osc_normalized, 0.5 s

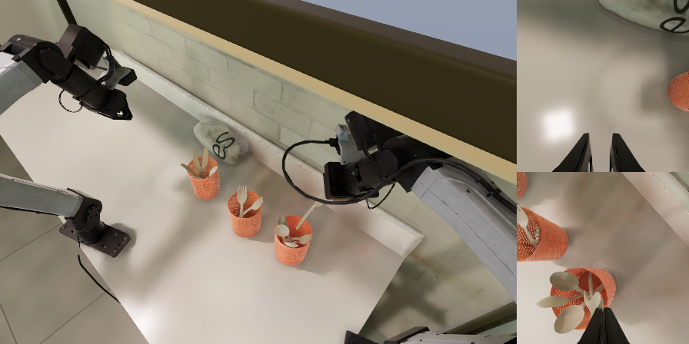R 222 -166 246, 28 42 -87, 52 -82 -23, 2. L 239 389 267, 49 -2 -87, -5 -100 0, 15. Camera -171 -170 713, 61 26 -75, 39 -92 0

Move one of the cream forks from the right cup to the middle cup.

[0.000, 0.432, 0.459, 0.069, -0.251, -0.034, 1.00, 0.000, 0.000, 0.000, 0.000, 0.000, 0.000, 0.68]
